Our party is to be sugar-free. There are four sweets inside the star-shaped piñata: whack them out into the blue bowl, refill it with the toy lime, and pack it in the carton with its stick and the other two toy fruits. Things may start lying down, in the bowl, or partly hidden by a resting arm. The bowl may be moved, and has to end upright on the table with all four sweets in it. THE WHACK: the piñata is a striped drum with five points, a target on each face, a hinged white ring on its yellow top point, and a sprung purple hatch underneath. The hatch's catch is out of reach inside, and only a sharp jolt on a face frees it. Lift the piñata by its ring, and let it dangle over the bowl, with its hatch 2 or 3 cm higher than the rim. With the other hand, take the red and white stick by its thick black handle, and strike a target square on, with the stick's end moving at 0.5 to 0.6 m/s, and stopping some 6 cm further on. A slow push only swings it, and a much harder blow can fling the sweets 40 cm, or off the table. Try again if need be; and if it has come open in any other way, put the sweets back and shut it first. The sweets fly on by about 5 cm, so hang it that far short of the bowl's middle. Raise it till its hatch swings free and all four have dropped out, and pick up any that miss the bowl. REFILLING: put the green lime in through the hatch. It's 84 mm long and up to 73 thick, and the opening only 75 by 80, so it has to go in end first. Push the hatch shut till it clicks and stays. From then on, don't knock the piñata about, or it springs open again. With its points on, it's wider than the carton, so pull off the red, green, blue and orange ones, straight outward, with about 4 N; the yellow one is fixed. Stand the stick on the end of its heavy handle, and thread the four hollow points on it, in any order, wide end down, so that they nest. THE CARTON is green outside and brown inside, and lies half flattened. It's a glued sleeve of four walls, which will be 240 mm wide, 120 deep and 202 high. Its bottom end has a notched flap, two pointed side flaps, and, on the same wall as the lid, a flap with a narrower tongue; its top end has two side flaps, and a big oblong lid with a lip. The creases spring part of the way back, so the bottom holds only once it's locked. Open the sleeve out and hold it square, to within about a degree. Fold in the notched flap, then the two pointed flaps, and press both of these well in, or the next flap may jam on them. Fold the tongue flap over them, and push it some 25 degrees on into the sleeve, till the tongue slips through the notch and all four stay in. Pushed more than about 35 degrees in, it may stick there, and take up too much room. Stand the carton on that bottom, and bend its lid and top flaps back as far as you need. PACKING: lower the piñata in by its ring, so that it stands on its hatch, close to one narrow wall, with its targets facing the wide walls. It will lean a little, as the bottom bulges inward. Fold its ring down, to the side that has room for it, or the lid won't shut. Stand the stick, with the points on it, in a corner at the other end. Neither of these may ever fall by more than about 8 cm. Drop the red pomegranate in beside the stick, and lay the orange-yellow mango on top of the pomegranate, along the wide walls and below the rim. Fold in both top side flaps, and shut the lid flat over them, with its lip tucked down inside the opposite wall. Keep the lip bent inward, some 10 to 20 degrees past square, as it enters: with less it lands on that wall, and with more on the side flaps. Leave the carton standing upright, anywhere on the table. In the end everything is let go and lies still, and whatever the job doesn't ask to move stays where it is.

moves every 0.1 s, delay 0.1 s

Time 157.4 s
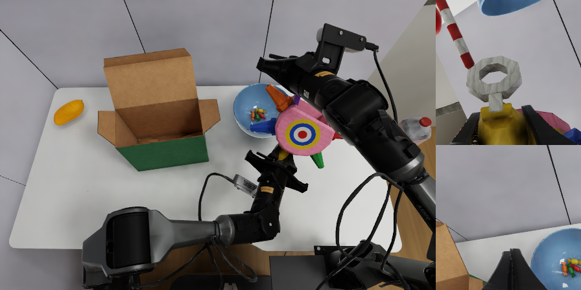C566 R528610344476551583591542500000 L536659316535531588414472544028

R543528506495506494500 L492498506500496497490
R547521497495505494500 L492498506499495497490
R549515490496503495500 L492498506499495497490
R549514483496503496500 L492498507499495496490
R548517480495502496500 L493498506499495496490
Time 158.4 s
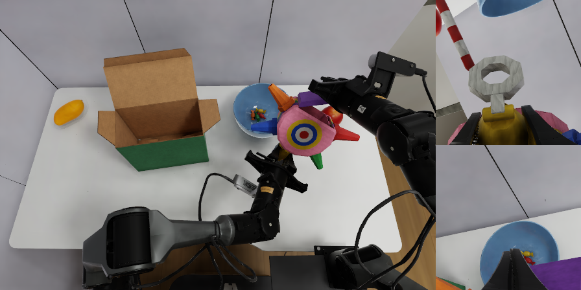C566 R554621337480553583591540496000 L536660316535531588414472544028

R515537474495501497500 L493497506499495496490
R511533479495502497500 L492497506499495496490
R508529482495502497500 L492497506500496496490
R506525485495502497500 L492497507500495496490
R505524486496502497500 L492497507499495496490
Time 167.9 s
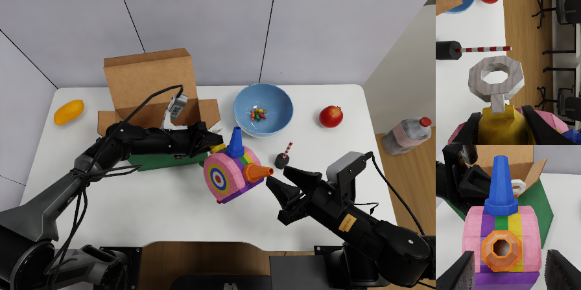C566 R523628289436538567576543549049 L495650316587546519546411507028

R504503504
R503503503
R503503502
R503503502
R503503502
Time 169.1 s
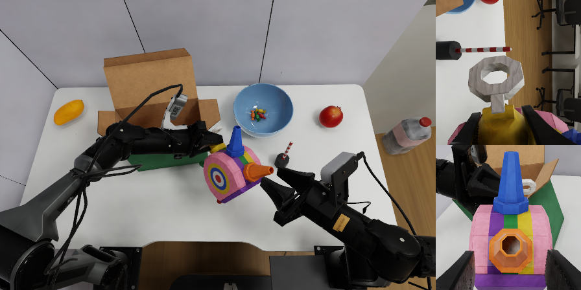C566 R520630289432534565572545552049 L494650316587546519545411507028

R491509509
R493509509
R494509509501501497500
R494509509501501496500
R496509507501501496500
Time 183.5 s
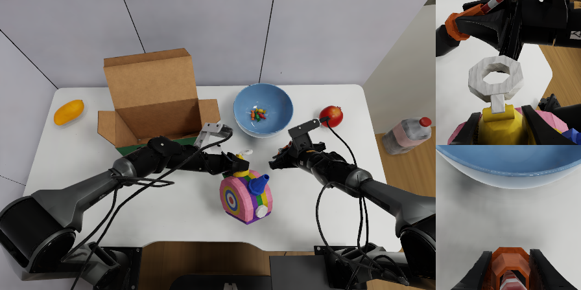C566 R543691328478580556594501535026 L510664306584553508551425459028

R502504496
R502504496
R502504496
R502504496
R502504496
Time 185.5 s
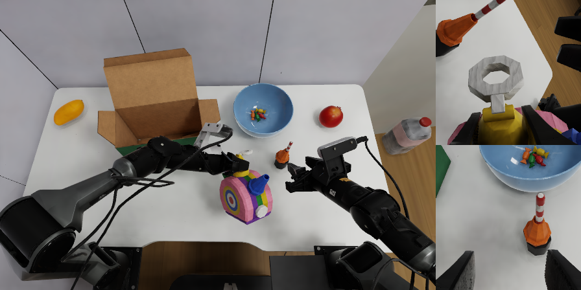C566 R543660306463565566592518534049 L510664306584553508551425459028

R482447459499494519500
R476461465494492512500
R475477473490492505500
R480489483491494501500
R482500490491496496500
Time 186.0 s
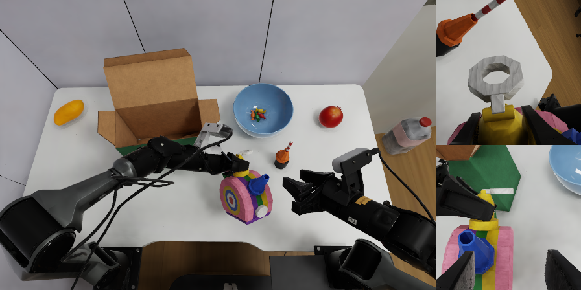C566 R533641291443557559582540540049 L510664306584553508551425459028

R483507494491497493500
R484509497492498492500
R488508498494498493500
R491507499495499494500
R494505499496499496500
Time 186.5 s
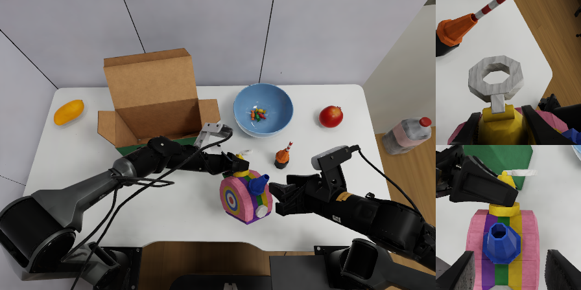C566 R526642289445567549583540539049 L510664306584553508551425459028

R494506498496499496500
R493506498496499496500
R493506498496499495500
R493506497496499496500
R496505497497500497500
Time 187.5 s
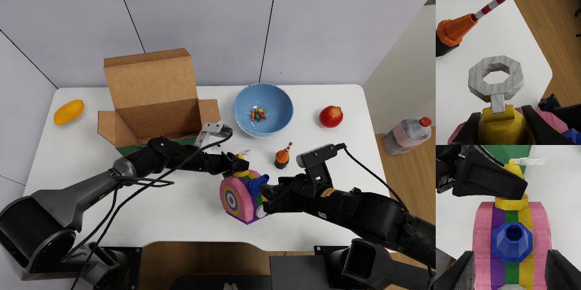C566 R522644288448573544585538537049 L510664306584553508551425459028

R501502500
R501502500
R501503500
R502503500
R502503500
R501503500
R501503500
R500505501
R498508503501499499500
R494514506502499500500
R491518509502499501500
R492517508
R493515507
R494514505
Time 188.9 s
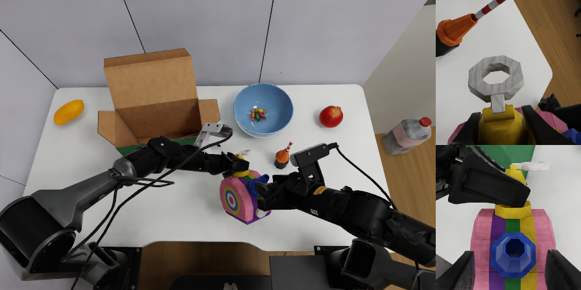C566 R519648290446571545584539538049 L510664306584553508551425459028

R495514505499499498500
R496514504499499497500
R496513504499499497500
R497512504499500497500
R497512504498500496500
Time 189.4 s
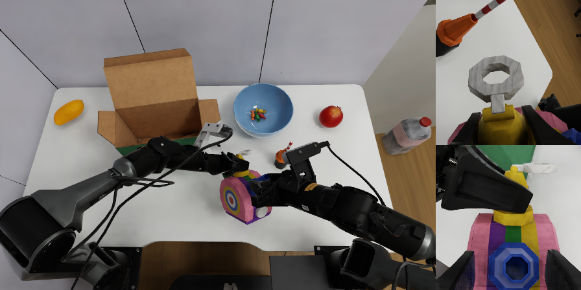C566 R517651292447572544584538538049 L510664306584553508551425459028

R498511502498500496500
R499507502
R500504501
hold
hold
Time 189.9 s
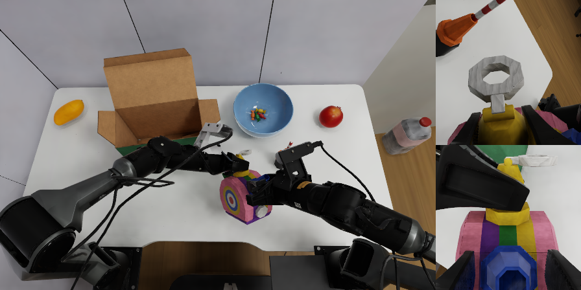C566 R516655293450575543586536537049 L510664306584553508551425459028

R500501501500500500460
R500501501500500500460
R500501500501499500465
R501501500501499499474
R501501500500500499474
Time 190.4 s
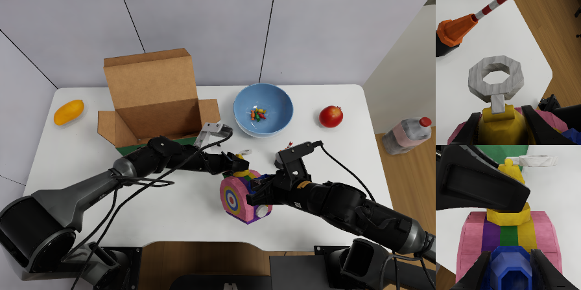C566 R516655293450575543585536537027 L510664306584553508551425459028

R500501500500500499474
R501499501
R501497501501499499490
R501492503
R502487504
R502482505502499499490 L499501499
R502478505503499500490 L498503498
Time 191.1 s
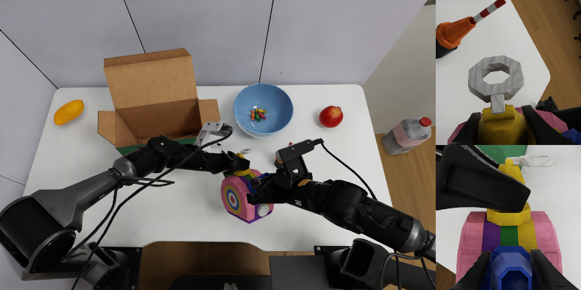C566 R517654294451576542586535538027 L511663306585552508551423460028

R501475507504499500490 L498505499
R501473508504499501490 L497506499
R500474507504499501490 L497506498
R503481504 L498505498
R504483503502499498490 L498505498
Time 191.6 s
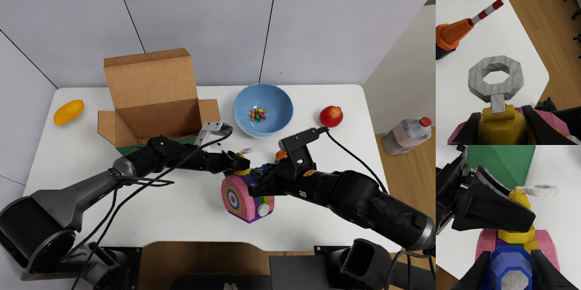C566 R516644296449574545585534541027 L511663306585552509550424460028

R504484504 L498505498
R504485504 L498505498
R504486504501499498490 L498505499
R503490502 L498505498
R502493501 L498505498
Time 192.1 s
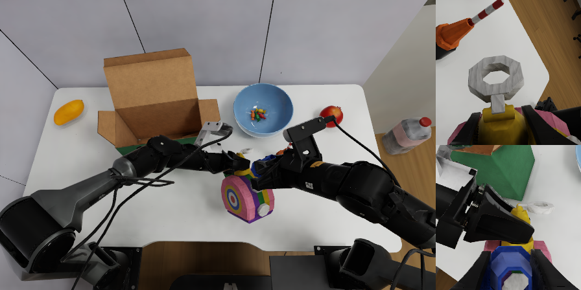C566 R517636298449573546585532542027 L511663306585552509550424460028

R502498500 L498505498
L498505498
R501502500 L498505498
R501502500 L498504499
R501502500 L499503500
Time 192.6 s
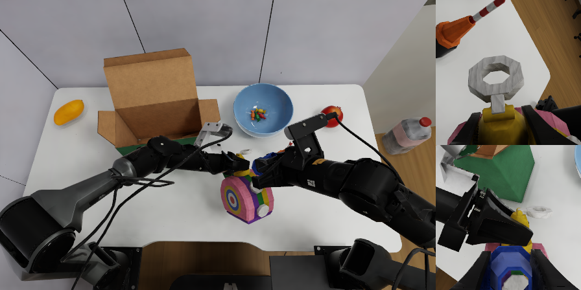C566 R517635299449573546585532543027 L510663306585552508551424460028

R501502499
R501502499
hold
hold
hold
hold
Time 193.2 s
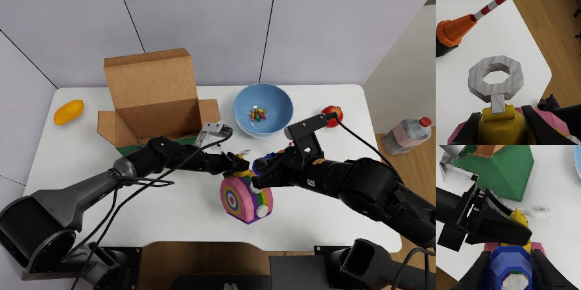C566 R518635298450573546585532542027 L510664306585553508551424459028

hold
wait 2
R505504505502500498490 L500498494500502500490
R509509511503501497490 L501497489501503500490
R517517519504503494490 L502495484503504501490
R521524525504504493490 L503493482506505502490
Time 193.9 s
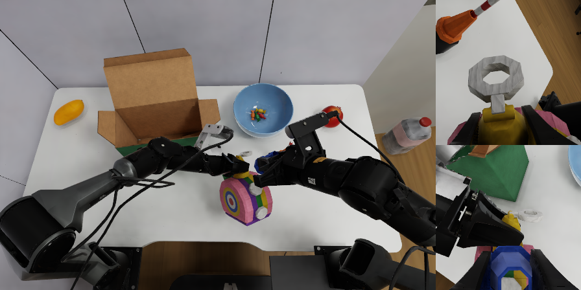C566 R520636300452574547586529542027 L510665304584554507551425458028

R522525527504503493490 L502491484507505503490
R523526528504503492490 L501493490509505504490
R523526528504503492490 L500494494511504506490
R523527528503503492490 L500494497512504506490
R516519520502502494490 L501493500509502504490
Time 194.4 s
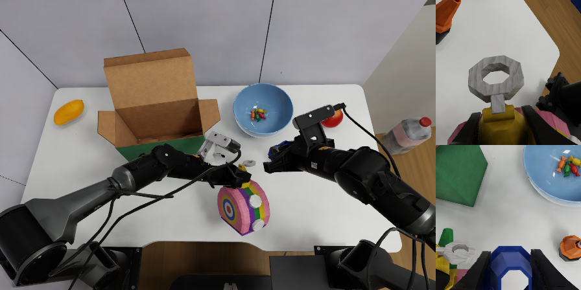C566 R529646311463577553591517539027 L511664299580559506552434445028

R516519520502501494490 L502491502510502503490
R518521522502501494490 L502490502512502503490
R523526526502502492490 L502489501514503504490
R516519519501501495490 L502489503511501503490
R516519519501501495490 L502489502514502503490
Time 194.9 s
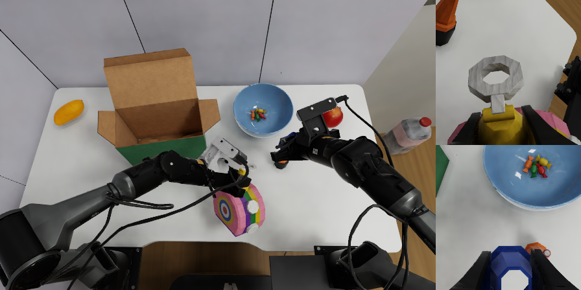C566 R537654321473579555593507537027 L510665297576565509553447434028

R519521522501501494490 L502489502518503504490
R516518518501501495490 L502488501522505505490
R510512510500501497490 L501490501523505506490
R504506504 L500491501524506505490
R502504501 L499492500524506504490
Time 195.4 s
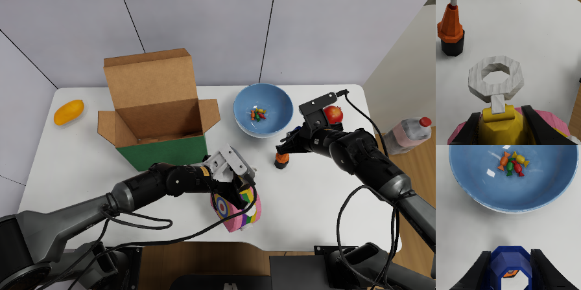C566 R543660327479581555593500536027 L511664296571568518550470419028

R501502501 L499493500524507502490
R501502501 L499492500523508501490
R501502501 L500492500523509499490
R501502501 L500491499524510499490
R501501501 L500491499525511498490
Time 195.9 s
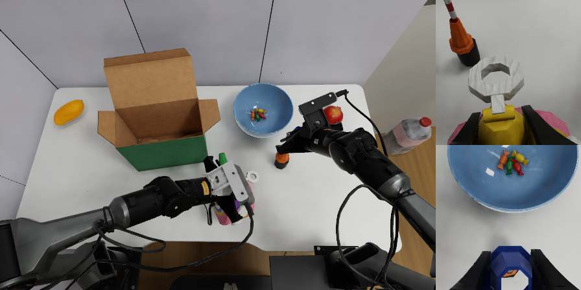C566 R543660327479581555593500536027 L509665294570566529539499408028

R501501501 L500490499525512498490
R501502500 L501490499525512498490
R501502500 L501490499525512498490
R501502500 L500490499525512498490
R501502500 L500490498526512498490
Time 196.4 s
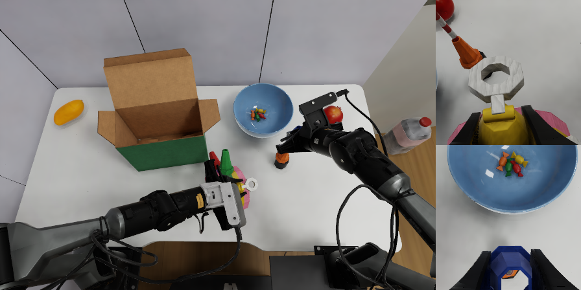C566 R543660327479580555593500536027 L508666292574558535523527406028

R501502499 L500490498525512498490
R501502499 L500490498525513497490
R501502499 L499491498523514496490
L499491497522516495490
L498492497518518494490
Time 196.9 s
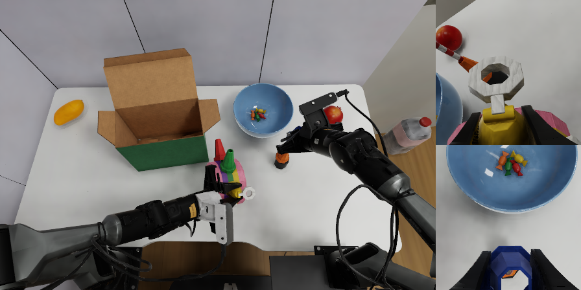C566 R543661327479581555593500536027 L506667291580549536504555417028

L498493495515520493490
L499495493510521494490
L499497490507522495490
L500497491504518496490
L499498491501519497490
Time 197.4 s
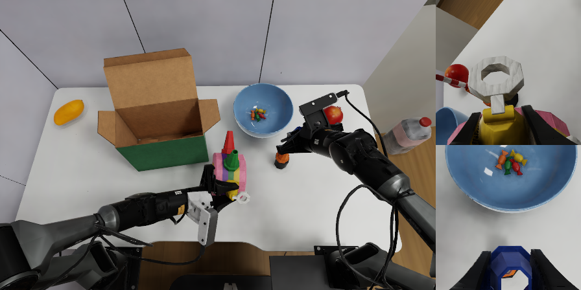C566 R544661327479581555593500536027 L505667290589540522486569429028

L498498492500521498490
L499496493499519498490
L501494494499515498490
L502493496499509498490
L502492498499505497490
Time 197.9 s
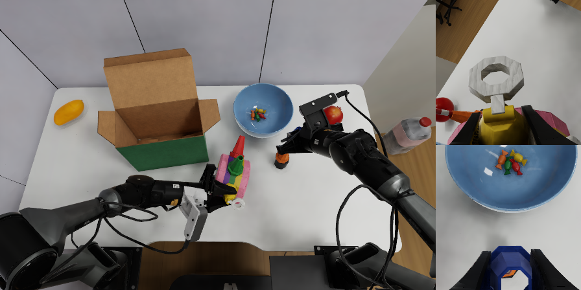C566 R544661327479581555593500536027 L503669287591541500470568434028

L502492500499502497490
L502492502499501497490
L503492502499500497490
L503492502500500497490
L503492502500501497490
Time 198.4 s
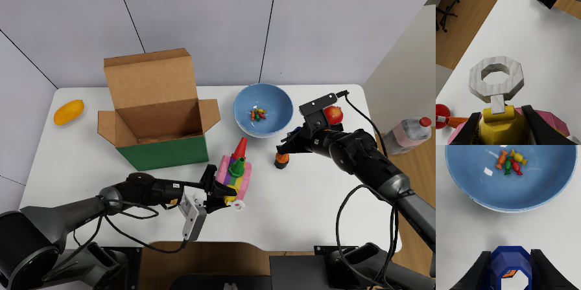C566 R544661327479581555593500536027 L503669286591541498468568434028

L503492502500500497490
L503492502500500497490
L503492502500500497490
L502492503500500497490
L502492502500500497490
L503492502500500497490
R499501501 L503492502500500497490
R499503501 L502492502500500497490
R499508501 L502492503500500497490
R499514502 L502492503500500497490
R498520502 L503492502500500497490
R498524502 L503492502500500497490
R499528502 L503492502500500497490
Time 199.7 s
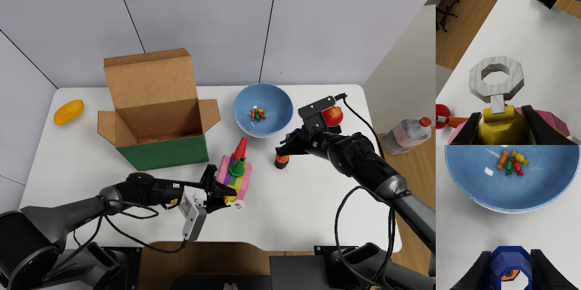C566 R543664327478580556593500536027 L503669286591541498468568434028

R500529502 L502492502500500497490
R500529502 L502492503500500497490
R500529502 L502492503500500497490
R500529501 L503492502500500497490
R500528501 L503492501500500497490
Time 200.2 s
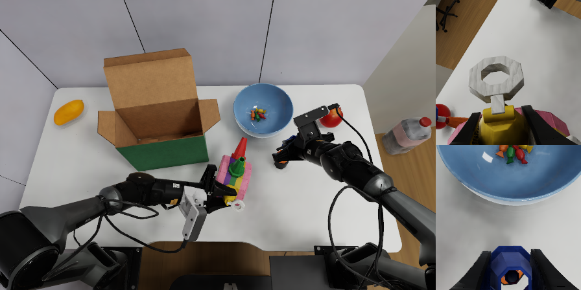C566 R543675327478580556593501536027 L503669286591541498468568434028

R500522501 L503492502500500497490
R500519502 L502492503500500497490
R500516501 L502492503500500497490
R501516501 L503492502500500497490
R501515500 L503492502500500497490
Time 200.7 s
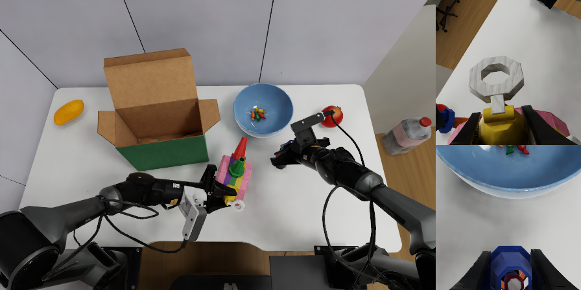C566 R543682328478580556594501535027 L503669286591541498468568434028

R500514500 L503492502500500497490
R500513500 L502492503500500497490
R500513500 L502492503500500497490
R500511499 L503492502500500497490
R500509499 L503492502500500497490
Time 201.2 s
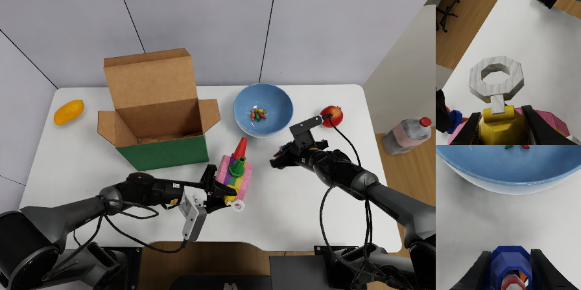C566 R543686328478580557594500535027 L503669286591541498468568434028

R500507499 L503492502500500497490
R500506499 L502492502500500497490
R500506499 L502492503500500497490
R500505499 L502492503500500497490
R500505499 L503492502500500497490
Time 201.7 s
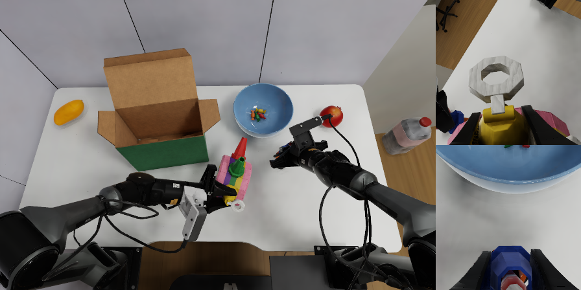C566 R543687328478580557594500535027 L503669286591541498468568434028

R500505499 L503492501500500497490
R500505499 L503492502500500497490
R500505499 L502492503500500497490
R500504499 L502492503500500497490
R500503500 L503492502500500497490
L503492502500500497490
L503492502500500497490
L502492503500500497490
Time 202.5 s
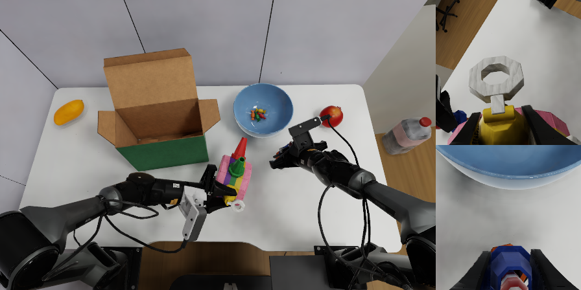C566 R543688328479580556594500535027 L503669286591541498468568434028

L502492503500500497490
R500499500501499500524 L503492502500500497490
R500499500501499500524 L503492502500500497490
R500499499500500500519 L503492502500500497490
R501499498 L502492502500500497490
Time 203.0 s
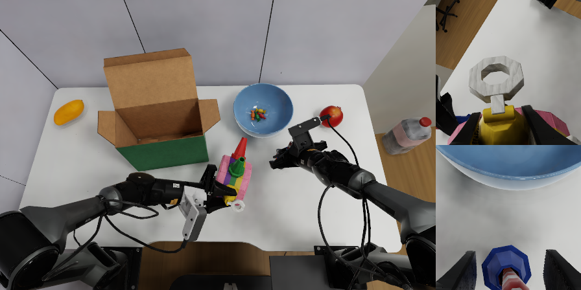C566 R543688328479580556593500536048 L503669286591541498468568434028

R504493491 L502492503500500497490
R507488484 L502492503500500497490
R507481475500500501500 L503492502500500497490
R505477469 L503492501500500497490
R491471466499497504500 L503492502500500497490
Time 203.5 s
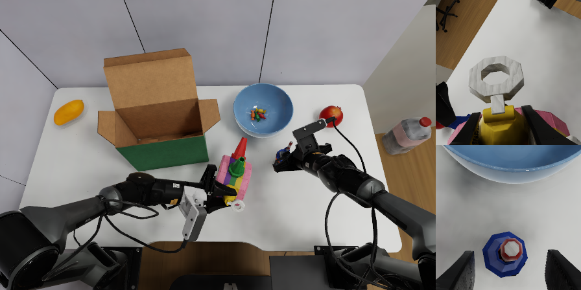C566 R545684323478580557593500536049 L503669286591541498468568434028

R478467464499495507500 L502492502500500497490
R466463463498493510500 L502492503500500497490
R458460463497493511500 L502492503500500497490
R454457466496493512500 L503492502500500497490
R452455468495494512500 L503492501500500497490
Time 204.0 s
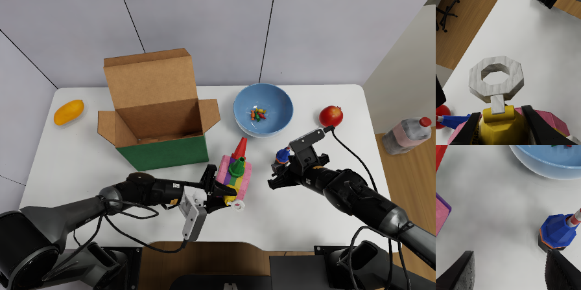C566 R533670309466578553589510544049 L503669286591541498468568434028

R452458475494495509500 L503492502500500497490
R451460481493497507500 L502492503500500497490
R465473490494499504500 L502492503500500497490
R480486495496500501500 L503492502500500497490
R490494499 L503492502500500497490
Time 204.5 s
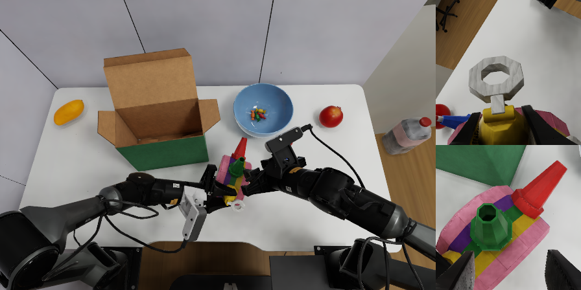C566 R514655301454576545585523547049 L503669286591541498468568434028

R492495500498500499500 L503492502500500497490
R492494500 L502492503500500497490
R493495500498500500500 L502492502500500497490
R496496499 L503492502500500497490
R498497498 L503492502500500497490
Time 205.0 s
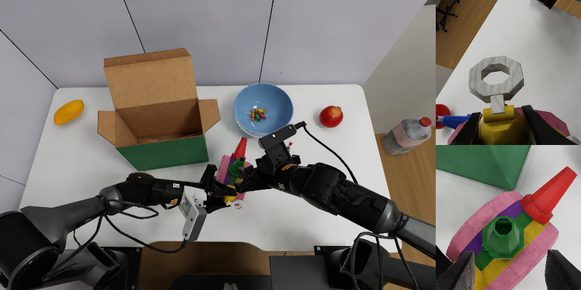C566 R511654302455578544585524546049 L503669286591541498468568434028

R498498498 L502492502500500497490
R498498498 L502492503500500497490
R498497498 L502492502500500497490
R498497498 L503492502500500497490
R498497498 L503492502500500497490
R499498498 L502492502500500497490
R499497498 L502492503500500497490
R499497498 L502492502500500497490
R499497497 L503492502500500497490
R498498497 L503492502500500497490
R498497498 L503492502500500497490
R497500499 L502492502500500497490
R495502501 L502492503500500497490
R491507506501500500500 L502492503500500497490
R488509508 L503492502500500497490
R489508508 L503492502500500497490
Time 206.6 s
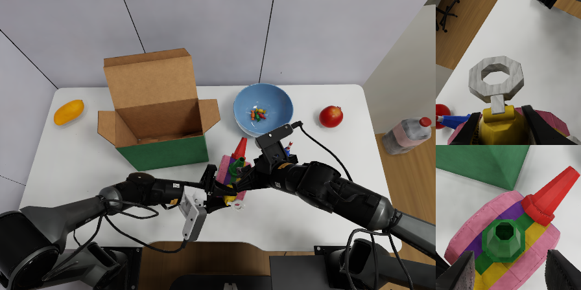C566 R510656303455578543586523546049 L503669286591541498468568434028

R491508506 L503492502500500497490
R493508505500499499500 L502492502500500497490
R494508505 L502492503500500497490
R495507505 L502492503500500497490
R495504506 L503492502500500497490
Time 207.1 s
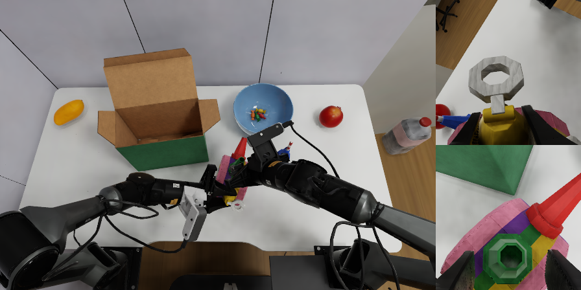C566 R507660305456579543586523546049 L503669286591541498468568434028

R495504506500499499500 L503492501500500497490
R495504506 L503492502500500497490
R495501505 L502492503500500497490
R496498503 L502492503500500497490
R496495502 L503492502500500497490
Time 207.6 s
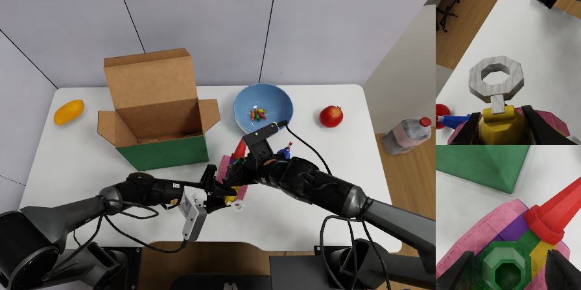C566 R506663307457580542586521546049 L503669286591541498468568434028

R497495502 L503492502500500497490
R497495502 L503492502500500497490
R497495502 L502492503500500497490
R497495502 L502492503500500497490
R498495502 L503492502500500497490
R498496501 L503492502500500497490
R499498500 L503492502500500497490
